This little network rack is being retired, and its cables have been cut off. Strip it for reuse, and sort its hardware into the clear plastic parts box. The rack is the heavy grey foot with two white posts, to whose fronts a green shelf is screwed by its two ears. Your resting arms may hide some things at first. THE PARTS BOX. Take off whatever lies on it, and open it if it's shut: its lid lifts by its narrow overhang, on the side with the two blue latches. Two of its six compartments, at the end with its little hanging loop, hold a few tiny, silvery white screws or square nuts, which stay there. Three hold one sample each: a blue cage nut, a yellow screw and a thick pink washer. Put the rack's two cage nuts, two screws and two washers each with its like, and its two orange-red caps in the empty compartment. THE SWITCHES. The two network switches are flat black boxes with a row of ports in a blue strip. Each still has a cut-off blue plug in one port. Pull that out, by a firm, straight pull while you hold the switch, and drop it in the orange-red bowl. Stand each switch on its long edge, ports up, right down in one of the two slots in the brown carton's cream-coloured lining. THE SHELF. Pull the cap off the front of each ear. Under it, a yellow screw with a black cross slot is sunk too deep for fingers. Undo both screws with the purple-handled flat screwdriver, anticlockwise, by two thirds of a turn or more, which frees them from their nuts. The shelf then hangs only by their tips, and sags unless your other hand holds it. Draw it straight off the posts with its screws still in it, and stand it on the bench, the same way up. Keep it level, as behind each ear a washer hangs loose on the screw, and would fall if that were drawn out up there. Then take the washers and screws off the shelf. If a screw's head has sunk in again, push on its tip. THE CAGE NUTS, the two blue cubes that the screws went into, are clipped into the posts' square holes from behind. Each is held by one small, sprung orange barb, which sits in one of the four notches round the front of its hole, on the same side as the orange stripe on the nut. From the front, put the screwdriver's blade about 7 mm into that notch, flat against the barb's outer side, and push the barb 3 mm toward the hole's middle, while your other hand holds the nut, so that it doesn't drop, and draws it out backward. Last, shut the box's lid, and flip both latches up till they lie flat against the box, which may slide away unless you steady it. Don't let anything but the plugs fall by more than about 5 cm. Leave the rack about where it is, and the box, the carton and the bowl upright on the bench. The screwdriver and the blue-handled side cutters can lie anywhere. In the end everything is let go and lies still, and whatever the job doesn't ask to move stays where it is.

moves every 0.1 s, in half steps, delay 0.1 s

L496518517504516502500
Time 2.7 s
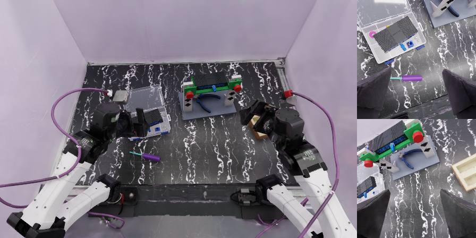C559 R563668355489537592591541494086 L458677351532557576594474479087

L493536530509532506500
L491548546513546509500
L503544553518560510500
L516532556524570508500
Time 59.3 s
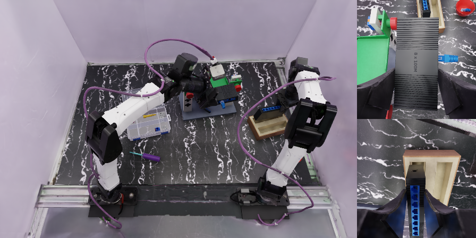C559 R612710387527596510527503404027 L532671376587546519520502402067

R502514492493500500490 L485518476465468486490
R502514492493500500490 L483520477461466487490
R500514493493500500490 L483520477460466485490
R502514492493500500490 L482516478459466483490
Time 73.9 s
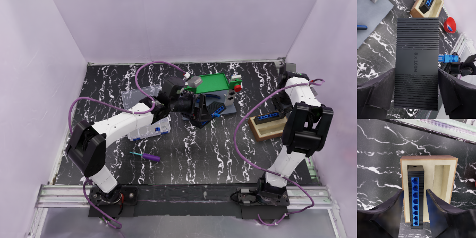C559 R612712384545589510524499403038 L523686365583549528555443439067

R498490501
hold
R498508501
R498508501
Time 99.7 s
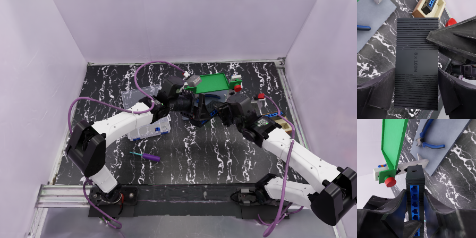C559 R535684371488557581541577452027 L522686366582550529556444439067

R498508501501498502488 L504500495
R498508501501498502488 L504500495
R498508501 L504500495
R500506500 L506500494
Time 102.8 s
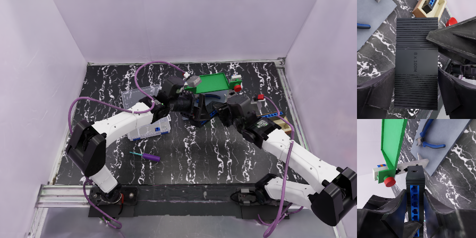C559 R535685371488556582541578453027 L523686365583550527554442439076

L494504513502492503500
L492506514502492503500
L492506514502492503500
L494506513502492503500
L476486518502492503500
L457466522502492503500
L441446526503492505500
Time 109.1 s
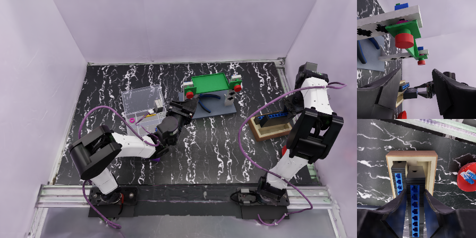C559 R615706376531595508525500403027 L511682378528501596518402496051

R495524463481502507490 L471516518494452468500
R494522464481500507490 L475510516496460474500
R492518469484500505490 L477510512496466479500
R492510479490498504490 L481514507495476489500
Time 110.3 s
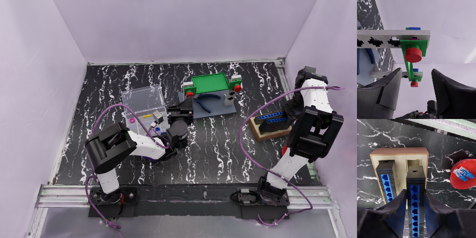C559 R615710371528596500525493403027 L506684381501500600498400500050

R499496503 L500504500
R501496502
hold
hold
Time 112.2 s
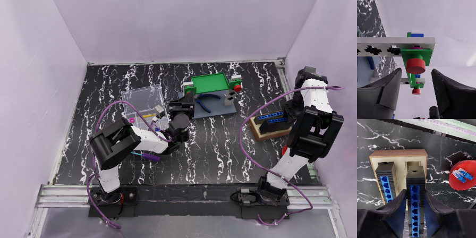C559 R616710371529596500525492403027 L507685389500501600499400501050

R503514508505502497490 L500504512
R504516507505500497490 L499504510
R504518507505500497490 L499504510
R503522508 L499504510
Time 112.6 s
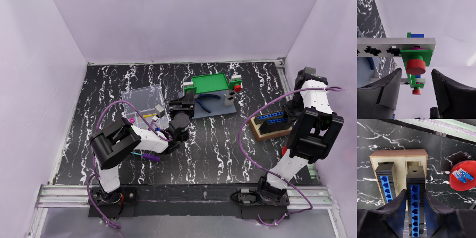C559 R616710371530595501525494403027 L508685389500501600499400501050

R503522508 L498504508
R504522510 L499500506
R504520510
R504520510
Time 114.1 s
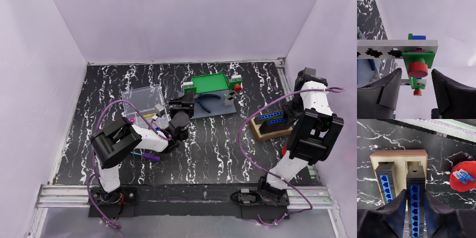C559 R615710370531595503525495403027 L507686390501502600500400502046

R504520510 L500498500500500500477
R504520510 L500502500498500501488
R504520510 L500502500498500501488
R504520510 L500502500500500500488
R504520510
R504520510
R504520510
R504520510
R504520510
R504520510
R504520510
R504520510
R504520510
R504520510
R504520510
R504520510
R504520510
R502516511 L500500488
R502512511499500498490 L502502477
R500506512496500498490 L505502466
R500502512 L503502460
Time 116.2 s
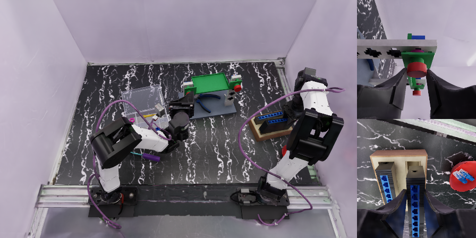C559 R615710370531595503525495403027 L507686390501502600499400502031

R502502511 L504502462
R502502511495502496490 L504502457
R502500511495502496490 L501502461
R502498511493502497490 L500498462
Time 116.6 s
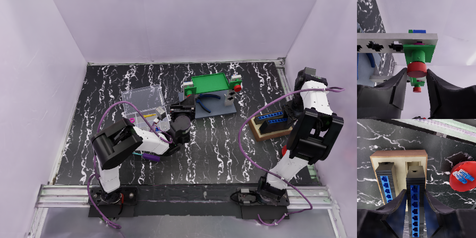C559 R616710371531595502525494403027 L509687387501502600499400502031

R501498509494502499490 L495492470
R499498510494502499490 L494488475
R496500509493502497490 L493486481
R498500511493502497490 L492484484
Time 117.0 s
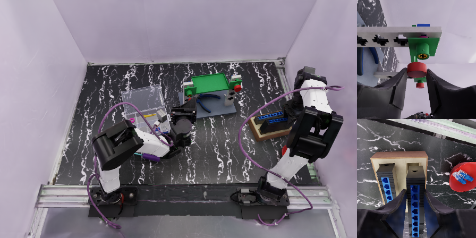C559 R616710371531595500525492403027 L510688384501502600500400502031

R496500512492502498490 L492484484
R496500512492502498490 L492484484
R496502512493504497490 L494484487
R495504508494504499490 L497490492
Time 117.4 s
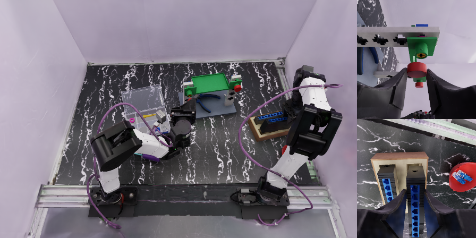C559 R616710372532595498525489404027 L509687383501502600500400502031

R494502506
R496500505 L500504500
R497500507 L500506500
R496500505 L500504500
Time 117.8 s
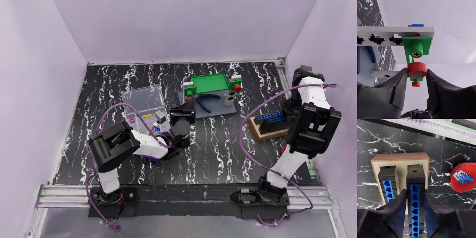C559 R616711373533594497524488404027 L508685382501501600498400501031

R496500505 L501504502
R496498505
R496498505
R495498503
R496498505
R496498505
R496496505
R497496502
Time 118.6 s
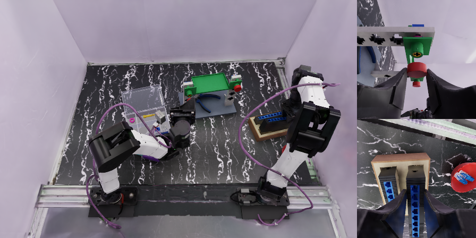C559 R616712373533594495523487404027 L508686382501501600498400501031

R497496502
hold
hold
hold
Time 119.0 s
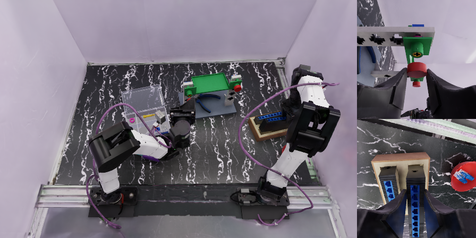C559 R616711373533594495523487404027 L508686382501501600498400501031

R498500501 L481500503491500501490
R497502499502498503490 L461500506482500502490
R496504498 L442496506474500500490
R496506493502498506490 L429490507469500496490
R495508492503498508490 L423502506465500496490
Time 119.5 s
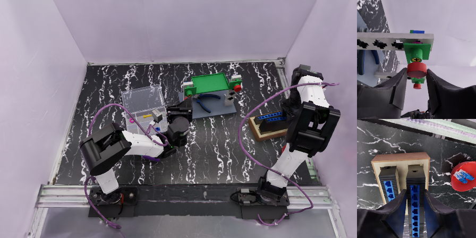C559 R616711373533594495523487404027 L504683383500507600499400507031

R496510490505498508490 L424522503458502501490
R496510490508498509490 L420534501452504502490
R497506492511496507490 L416532501449504502490
R501498494513496506490 L411520502447504498490
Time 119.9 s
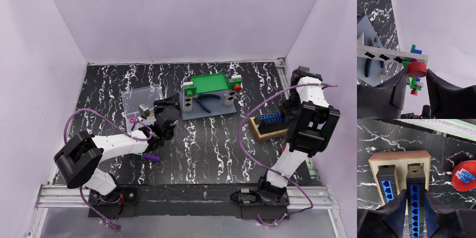C559 R615713372531595495524487404027 L491682385499523597497403523031

R507492496515498505490 L413508501447502495490
R508492495514498503490 L433508495456504495490
R508494495514498503490 L434512490455504496490
R507496496514498503490 L431514489453506497490
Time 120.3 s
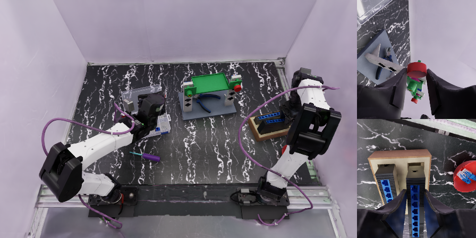C559 R615714372530596498524491403027 L477682387498542591496409542031

R507494496511498502490 L431506492457504496490
R508494497509498504490 L425496493458502493490
R508494497508498502490 L426496488456506495490
R508494497508498502490 L435496487459506495490
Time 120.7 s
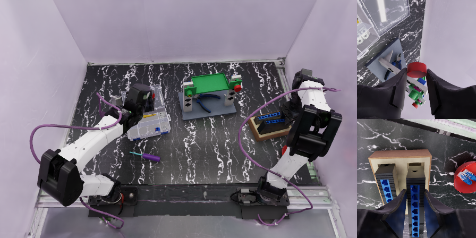C559 R615714372529596500524493403027 L465683388497559581493419559031

R505494497507498500490 L429498486457508496490
R503496498 L433508483451508498490
L438516485454508498490
L442540473450508499490
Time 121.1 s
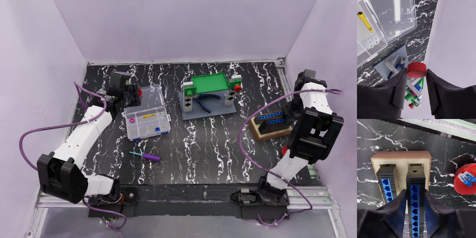C559 R616713372529596504525497403027 L452680389498572570490431571031

L454564453447510495490
L467562452453508497490
L481570451455506496490
L496570448456506495490
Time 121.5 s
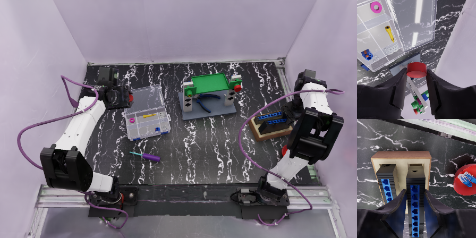C559 R616713372528596505525497403027 L443688386498585552490448585031

L501566452461504494490
L496576448456500495490
L494586442455500496490
L493586440455498496490
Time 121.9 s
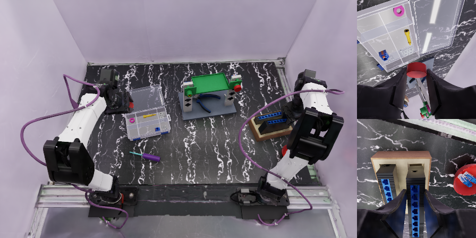C559 R616713372528596505525497403027 L443696381501592538491462592031

L492588439455498496490
L494574445459498495490
L494566449463498497490
L495558451467498497490
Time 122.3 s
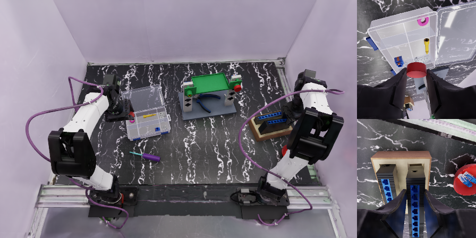C559 R616713372528596505525497403027 L442706376502598522490478597031

L495542458473498498490
L497536462476498496490
L495532465477498498490
L496534464477498498490
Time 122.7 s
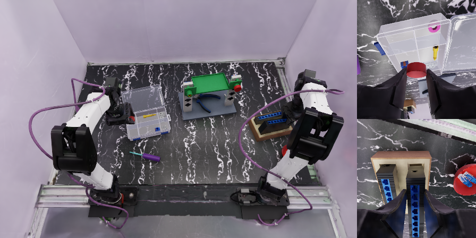C559 R616713372528596505525497403027 L442711374502599515489485598031

L495534463477498498490
L496530464477498498490
L496528464477498498490
L496530464477498498490
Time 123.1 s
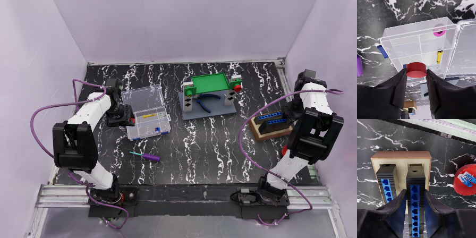C559 R616713372528596505525497403027 L442714372502599511489490599031

L496526464479498497490
L496520467482498497490
L497516469485498498490
L498514471485498498490
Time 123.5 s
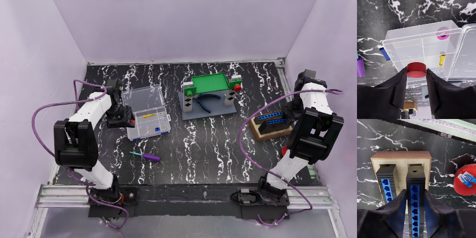C559 R616713372528596505525497403027 L441716372503600508489492599031

L500514469485498498490
L498514471485498498490
L499514472487498499490
L499510479490500499490
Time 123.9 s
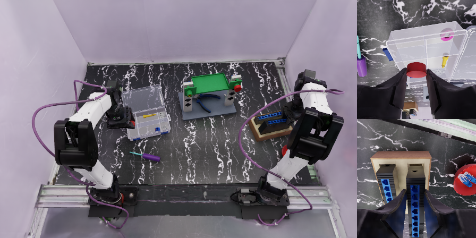C559 R616713372528596504525497403027 L441717370503600505489496599031

L500504488
hold
hold
L499498503
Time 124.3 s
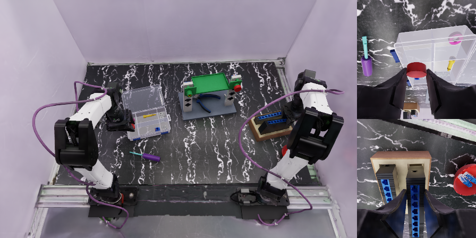C559 R616713372528596504525497403027 L441718367503600501489500599031

L500498504
L500498504
L500498504
L500498504
L499498506
L499498503
L500498504
R504502500501500502490 L501508497
R507502500505500504490 L502518492
R510506501508502505490 L502526492500498500490
R511508502509500504490 L502530492
R506510501509498499490 L503534501
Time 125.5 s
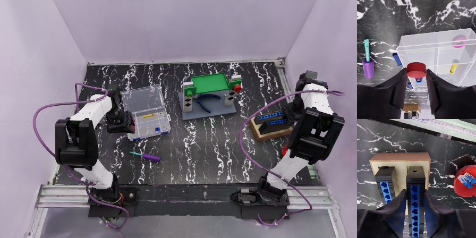C559 R617714371527596505523498403027 L441720366503600500489501599031

R501508502507498496490 L502540503
R498502501506496494490 L502536503
R495498503507496489490 L502532503
R491504501508498483490 L502528506
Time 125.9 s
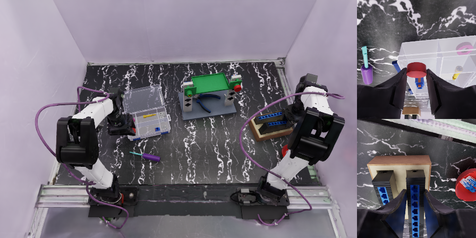C559 R617716371527596507523500403027 L441725366503600499489501599031

R494506502506498484490 L502522503
R493510500504498481490 L501522502
R488516500501498483490 L501518502
R487520499501498483490 L500516500
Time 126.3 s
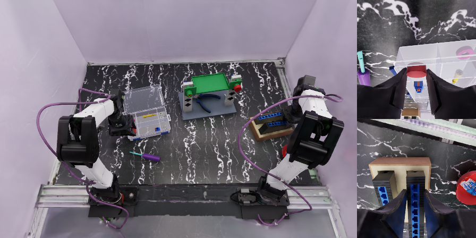C559 R617717371533594510523503403027 L441727366503600500489500599031

R486524500501498487490 L502514499502498499514
R485530498499498491490 L501512497502498499506
R485534498 L501508497500498500505
R485532498 L502508496
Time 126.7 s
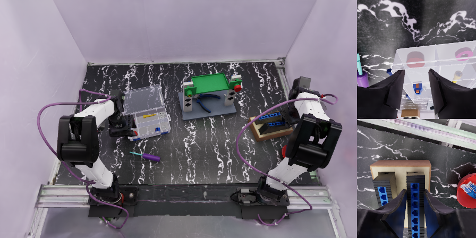C559 R617717371541591512523503403027 L441728367503600501489499599038

R483532496 L501506497
R483532496 L501506497
R482532497 L501506497
R483532496 L501504497
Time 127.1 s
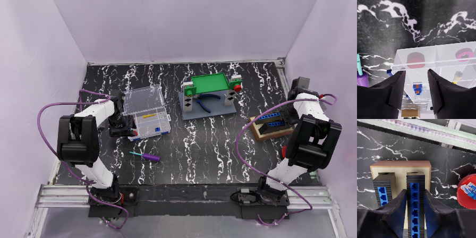C559 R617717371542590513523503403027 L441728367503600501489499599037

R483532496
R482532497
R483532496495498503490
R483532496495498503490
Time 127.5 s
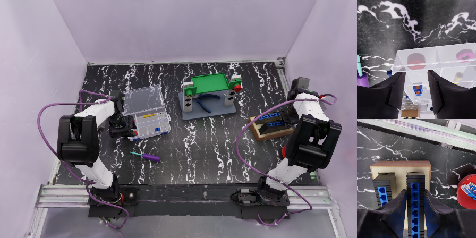C559 R617717371542590513523503403027 L441729366503600501489499599037

R483532496
R482532497495498503490
R483532496495498503490
R483532496495498503490
R483532496495498503490
R483532496495498503490
R485526498 L502470499
R487520499496500500490 L503440498
R490514499 L504412500
